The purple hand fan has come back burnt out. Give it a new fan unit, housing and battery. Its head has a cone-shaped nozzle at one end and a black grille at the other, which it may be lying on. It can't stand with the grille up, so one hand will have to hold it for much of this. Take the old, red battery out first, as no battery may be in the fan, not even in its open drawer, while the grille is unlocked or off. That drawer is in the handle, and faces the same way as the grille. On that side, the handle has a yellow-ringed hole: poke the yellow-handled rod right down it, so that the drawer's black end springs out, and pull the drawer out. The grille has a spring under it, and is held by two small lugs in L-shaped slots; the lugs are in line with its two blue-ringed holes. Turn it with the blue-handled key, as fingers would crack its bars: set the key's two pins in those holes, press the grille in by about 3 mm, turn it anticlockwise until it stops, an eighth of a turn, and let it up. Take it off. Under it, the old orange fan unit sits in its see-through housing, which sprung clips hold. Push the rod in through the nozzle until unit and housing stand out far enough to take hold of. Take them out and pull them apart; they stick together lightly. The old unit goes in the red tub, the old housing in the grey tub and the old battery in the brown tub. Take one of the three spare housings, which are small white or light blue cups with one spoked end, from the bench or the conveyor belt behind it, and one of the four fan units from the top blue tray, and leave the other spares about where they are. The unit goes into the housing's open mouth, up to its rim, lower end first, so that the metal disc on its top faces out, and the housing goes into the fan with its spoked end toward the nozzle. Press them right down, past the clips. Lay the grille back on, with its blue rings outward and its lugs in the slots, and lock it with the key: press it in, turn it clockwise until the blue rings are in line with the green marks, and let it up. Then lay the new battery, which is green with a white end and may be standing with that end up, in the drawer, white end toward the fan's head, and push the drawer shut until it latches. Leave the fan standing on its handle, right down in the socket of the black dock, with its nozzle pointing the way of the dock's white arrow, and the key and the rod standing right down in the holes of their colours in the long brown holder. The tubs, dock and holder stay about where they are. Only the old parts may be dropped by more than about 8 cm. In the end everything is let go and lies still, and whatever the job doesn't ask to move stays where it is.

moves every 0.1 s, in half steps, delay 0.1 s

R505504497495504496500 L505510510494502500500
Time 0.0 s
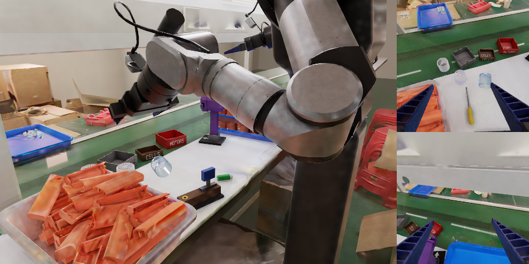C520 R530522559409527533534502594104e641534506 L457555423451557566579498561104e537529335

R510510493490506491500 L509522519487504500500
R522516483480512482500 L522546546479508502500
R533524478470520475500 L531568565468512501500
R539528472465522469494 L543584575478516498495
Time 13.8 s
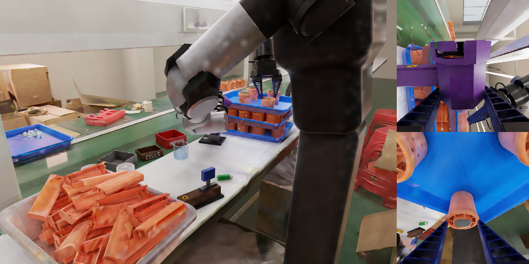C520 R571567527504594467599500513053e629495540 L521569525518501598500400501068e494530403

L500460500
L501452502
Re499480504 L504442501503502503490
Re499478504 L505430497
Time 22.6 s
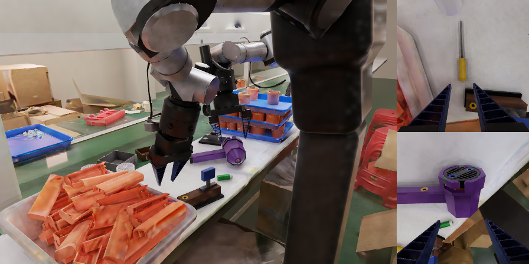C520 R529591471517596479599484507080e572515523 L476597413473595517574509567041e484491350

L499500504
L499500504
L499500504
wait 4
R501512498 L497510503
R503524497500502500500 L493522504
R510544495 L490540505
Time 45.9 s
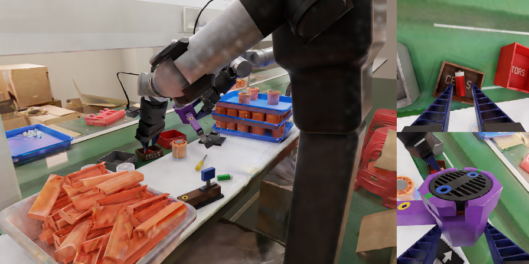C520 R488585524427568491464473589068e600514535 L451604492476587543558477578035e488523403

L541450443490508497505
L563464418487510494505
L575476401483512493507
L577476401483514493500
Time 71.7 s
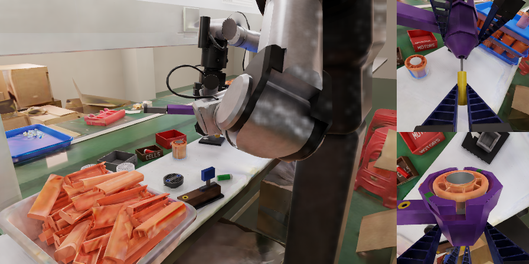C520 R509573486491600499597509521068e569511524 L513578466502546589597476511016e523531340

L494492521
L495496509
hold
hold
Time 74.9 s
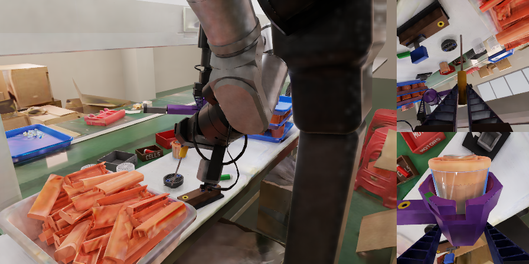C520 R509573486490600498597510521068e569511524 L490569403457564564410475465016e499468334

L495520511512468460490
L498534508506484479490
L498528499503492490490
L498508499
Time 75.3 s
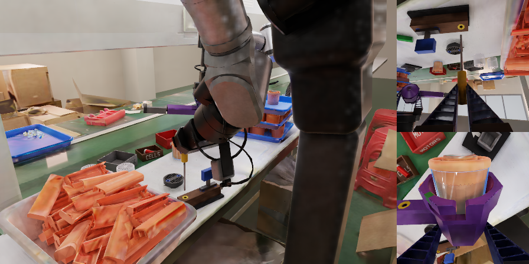C520 R509573486490600498597510521068e569511524 L489573405462570561416501446016e498469335

hold
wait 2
L500510500496500499490
L498520499494500498490
L499518502
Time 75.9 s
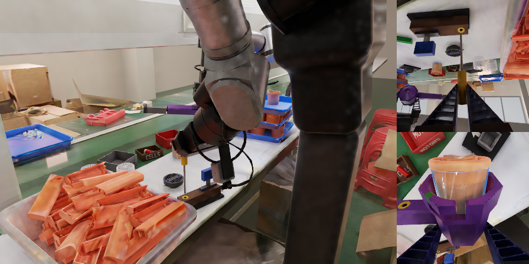C520 R509573486490600498597510521068e569511524 L489575405462571560417502445016e499470334

L498516499
L499518498
L499518498
L501520498
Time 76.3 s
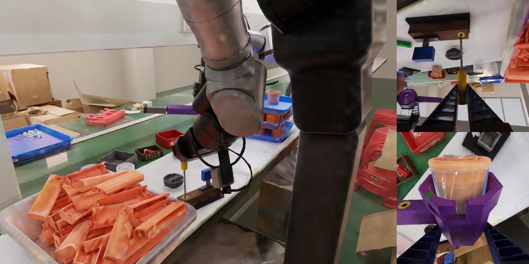C520 R509573486490600498597510521068e569511524 L489578405462571559417502445016e500474332

L501524498
L501524498
L499520498
L499512498
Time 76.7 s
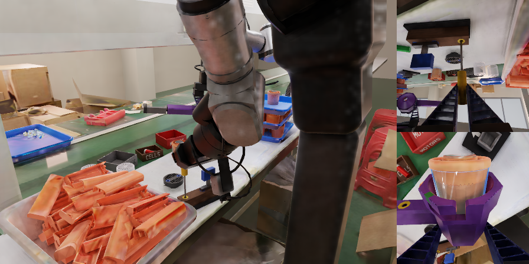C520 R509573486490600498597510521068e569511524 L489582405462571559417502445016e501478331

L501504498
hold
hold
R501500502503492503490 L501502498498500499525
R503500505507484506490 L501502498498500499525
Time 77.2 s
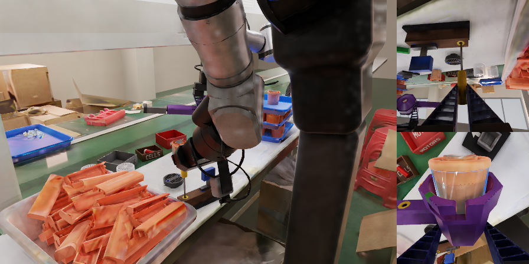C520 R509573486490600499597510522068e570511524 L489583405462571559417501445017e501479331

R507500512515464513490 L506490495498502499521
R510498517522448519490e526472533 L507478490500502500505
R515498521524438524490e536468540 L511458484
R514496525528430527490 L516444482
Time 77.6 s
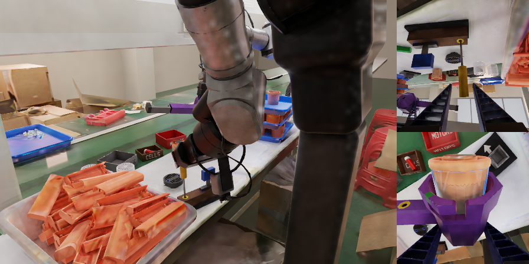C520 R511573489479598506585515550068e574508528 L490580404462571559416501446040e500475332

R517498522528428525490 L507444510502506494500
R519498520528428525490 L500450537505510491500
R519498522528430525490 L480456577509518490500
R519500520528430525490 L472466604510522488500
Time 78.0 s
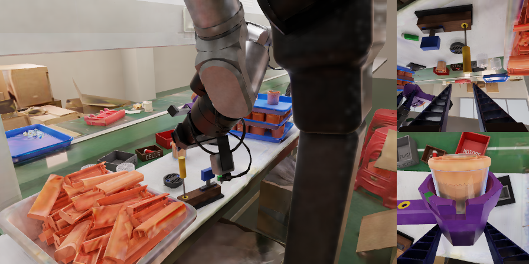C520 R513572496454588509539511591068e588503537 L490569410471572564413508452040e496463339

R520500518526430524490e595484525 L463466619510526493500
R521500521526430524490e600478521 L466466617512528493500
R521498521526432524490 L473466615513532498500
R520498523528430525490 L480466611512534501500
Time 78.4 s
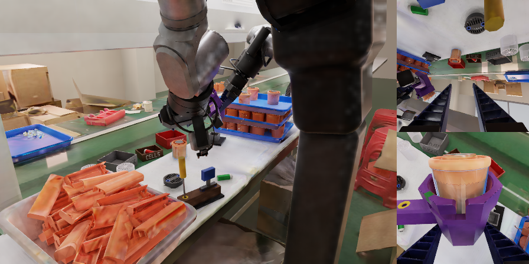C520 R516571501436577497487493599068e606497542 L485563433490568573405516473040e494466340

R519500520525436522490 L494464607511540505506
R516502523524444519490 L501462604512546510506
R510502517516462515490 L513464598510550515512
R507500512510478509490 L522462596511554520509
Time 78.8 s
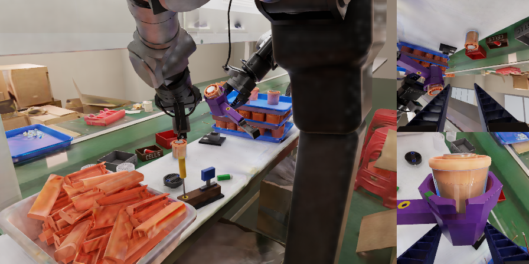C520 R519571503430570482453475585068e617489543 L487558451509563577401513502046e491481340

R503500503503488503490 L536462590512560524514e467598557
L544462586513562527510e465590577
Re504506499 L548462585512564529515
Re504508499 L555462585512568531510
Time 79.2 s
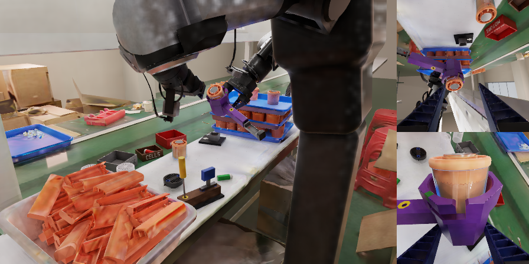C520 R520571504430569479447471580068e619486543 L496551469532562572411494545063e484499353

L553466576512562529515
R496498499 L546468570511556526510
L530480548505538518506
L518484532503522511500
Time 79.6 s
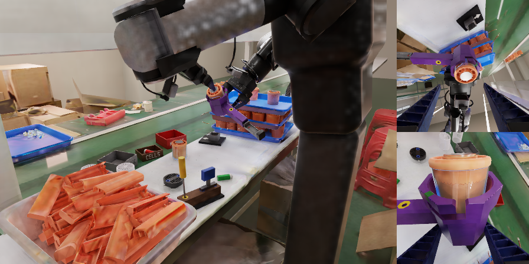C520 R520571505430568479448471580068e619487543 L506545483549564559441475576079e478506375

L507496512501510504500
L503498505
hold
hold
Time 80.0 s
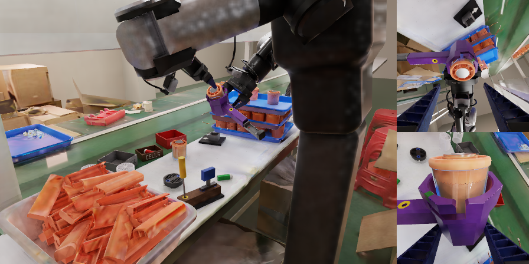C520 R520571504430568479447471580068e619487543 L507544486550566556447472580079e477505381

hold
L506508508
L510518515501502496500
L516530523502502494500
L517536528500502494500
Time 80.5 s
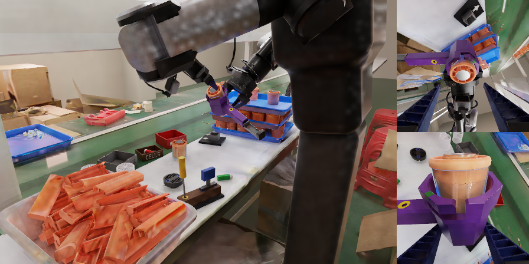C520 R520571504430568478447471580068e619487543 L509546488552565556448472581079e477507383

L517530522
L512520516
L511514514
L509512513
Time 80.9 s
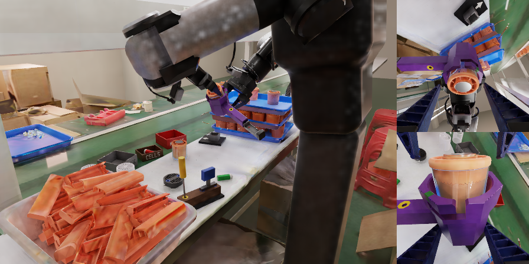C520 R520571504430568478447471580068e619487543 L512552492554564555448474581079e479511388

L504506507500498500460
L501502504500498500460
L502500501499498498460
L500502500499500498460
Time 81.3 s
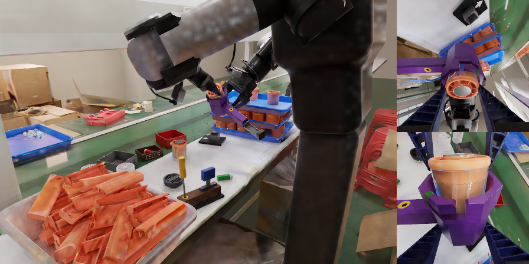C520 R520571504430568478447471580068e619487543 L513553494554564556448473581054e479512389

L500500500498500499460
L500500500500500500460
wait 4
L501494498496498505490
L501490496495496511490
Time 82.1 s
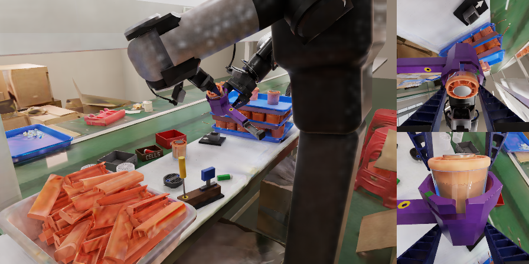C520 R520571504430568478447472580068e619487543 L513553494553564555447474581054e479511389

L502480494493494517490
L503472490492494519490
L494452477497498512490
L487438467498500506490
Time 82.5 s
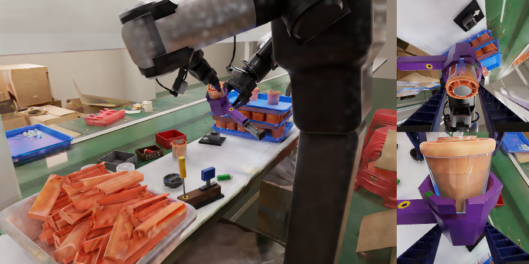C520 R519571504430568478447471580068e619487543 L513548491544572554447473580054e476505387

L479440465
L483446464498500501490
L485492460489498503490
L489528459482496505490
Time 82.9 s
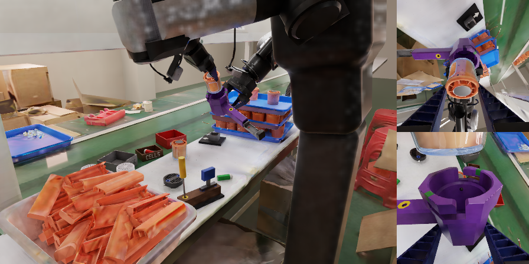C520 R519571504430568478447471580068e619487543 L510539484542574552447474581054e474498382

L495576453473496507490
L499602452470496510490
L511614455468496509490e508536517
L522614459470498510490e510544524
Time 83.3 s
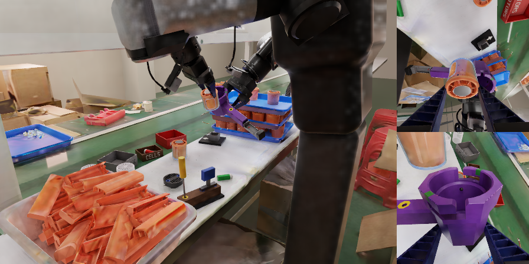C520 R519571504430568478447471580068e619487543 L508557473535587536445488583054e475500382

L535612464474498511490
L545610467475498514490
L558606471477498514490
L564604475479500515490
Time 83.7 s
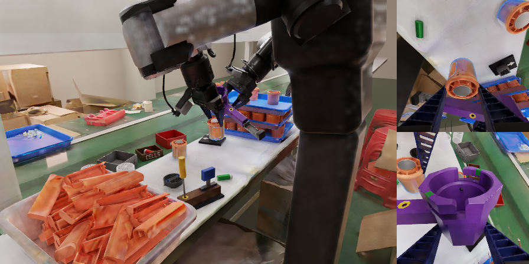C520 R520571504430568478447472580068e619487543 L514577468526594522443496582054e477507388

L556588481484502512490
L541574487489500509490e531554530
L519556493494498505490e526544512
L512542495
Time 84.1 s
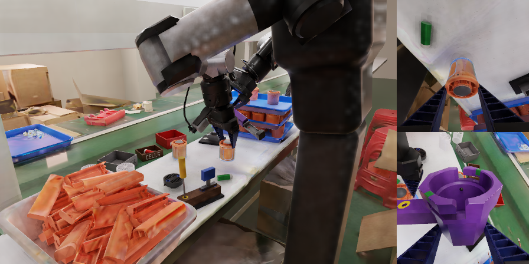C520 R520571504430568478447472580068e619487543 L524594464518598513444499583054e482516395

L499528502
L502522501
L502514501499502502525
L502508501499502502525
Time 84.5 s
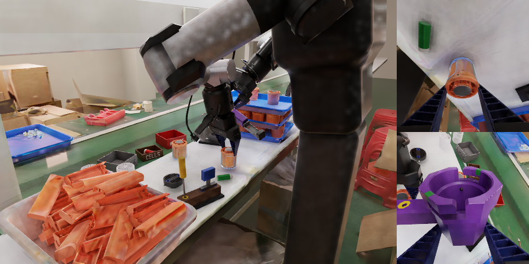C520 R520571504430568478447472580068e619487543 L524600464518598512443500582056e484520395

L499502502500500500521
L498500501500500500505
hold
hold
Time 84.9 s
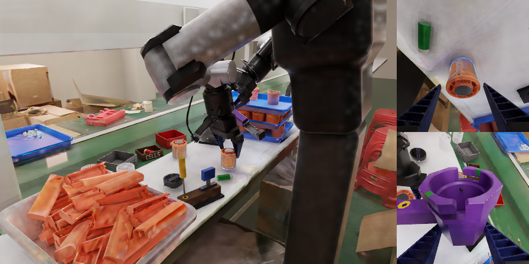C520 R520571504430568478447472580068e619487543 L524600464517598512443500582077e484520395

L496482501
L492466498
L474440509504480499500
L463422520507458498500
L442430535506444500500
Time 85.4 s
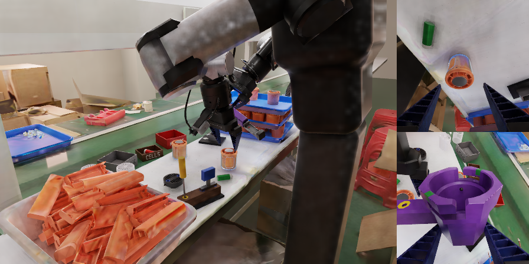C520 R520571504430568478447472580068e619487543 L521592465517598515435500576078e482517394

L429448542506436500500
L412478543502440501500e505508497
L403500540498446499500e509516511
L403512539495446496500
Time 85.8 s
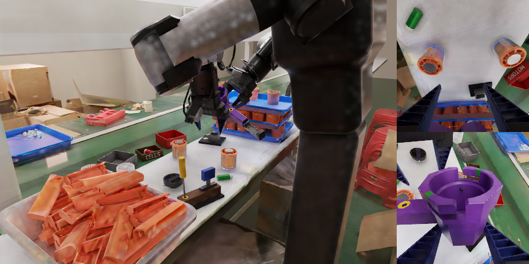C520 R520571504430568478447472580068e619487543 L503584474508597523408498539078e481515393

L399514539494446498500
L412510537496454501500
L425508530496460499500
L449506518496472499500
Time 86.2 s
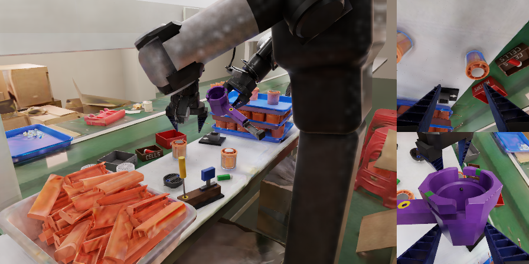C520 R520571504430568478447472580068e619487543 L487586480502598521401500510078e482516397

L467504513498482499500
L488502507500492500500
L495500503
hold
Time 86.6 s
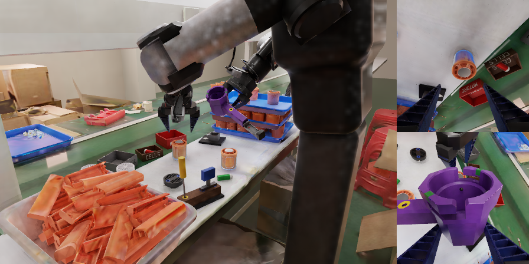C520 R520571504430568478447472580068e619487543 L482587482500598520400500500078e483516400

hold
L497512503
L494526505
L495544503
L495554503
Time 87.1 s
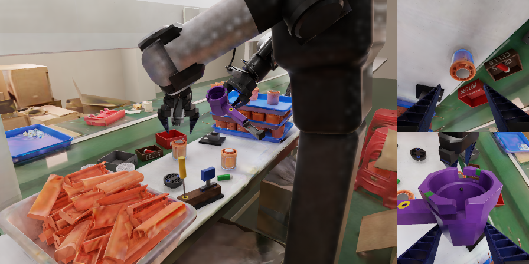C520 R520571504430568478447472580068e619487543 L481590483500598521400500499078e483517401

L499544504
L501532502
L501516502498502499460
L501510498498502499460
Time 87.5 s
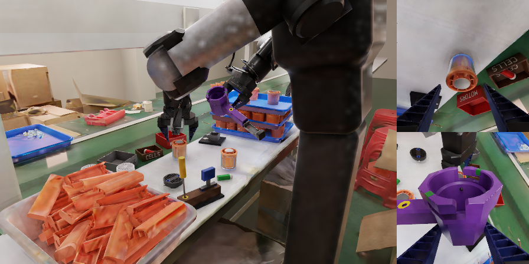C520 R520571504430568478447472580068e619487543 L480598484500598520400500499066e485519403

L500504500500502500460
L502502501500502500460
L502502499500500500460
L502502499500500500460
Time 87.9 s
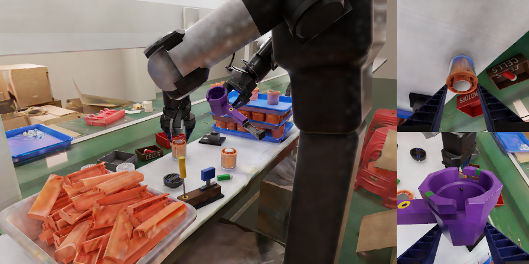C520 R520571504430568478447472580068e619487543 L480598484500598520400500499054e486520403

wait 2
L501490498
L501478498
L498446499502502501490
L497418503504506501490
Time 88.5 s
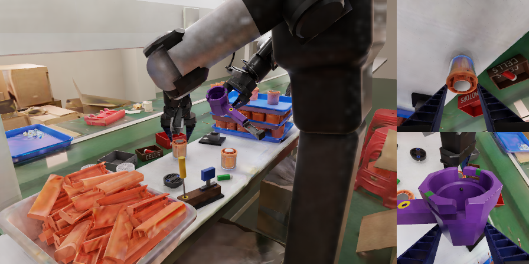C520 R520571504430568478447472580068e619487543 L481595483501598520400501500054e485518402

L494396505513518500490
L493386502521530500490
L493378496527540502490
L501372496531546501490e483476443
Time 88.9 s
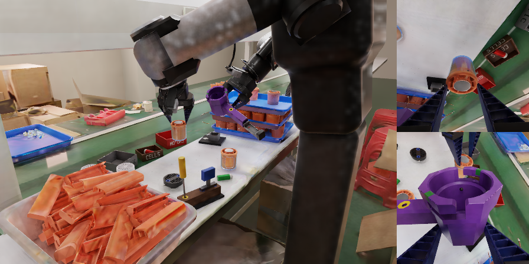C520 R520571504430568478447472580068e619487543 L481575483506596529401501517054e480512396

L517380499534546499490e492488450
L532392499532544497490
L553404503532540497490
L567412507532538497490
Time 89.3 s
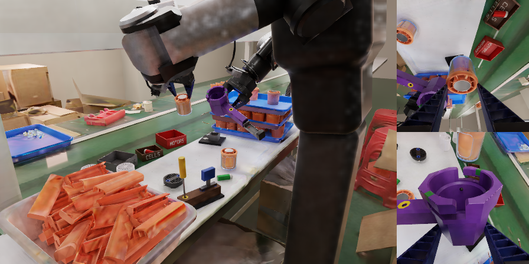C520 R520571504430568478447472580068e619487543 L486553483520587545412495548054e478508386

L590424507530538496490
L600430508530536496490
L586462513524528497490
L565490519517520499490
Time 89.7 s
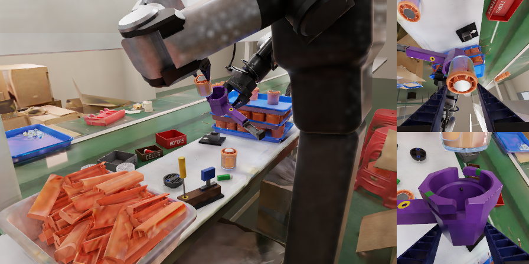C520 R520571504430568478447472580068e619487543 L504539484536576555427486567054e478510383

L532502513508510500490
L511500505e507512506
Le503508503
L499496502
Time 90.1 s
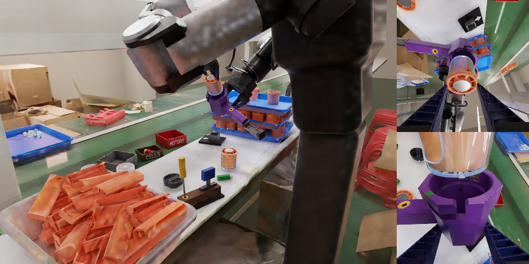C520 R520571504430568478447472580068e619487543 L510539486540573556431483571054e479513385

L498496501
L498496501
L498496501
hold
hold
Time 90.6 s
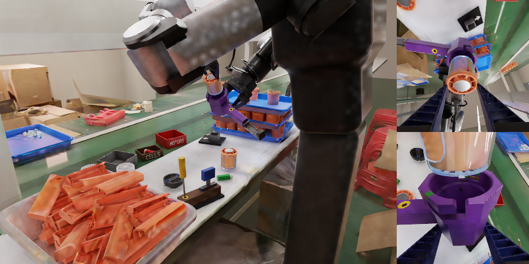C520 R520571504430568478447472580068e619487543 L510539486540572556431482571054e480513385

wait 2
L503508505
L507518510
L509526513
L509528513
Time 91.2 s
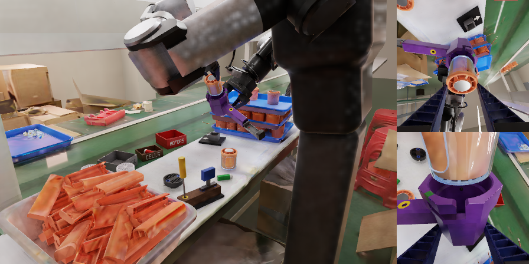C520 R520571504430568478447472580068e619487543 L511540488539572557432482571054e480514386

L507526512
L507524512
L507522510
L508520509
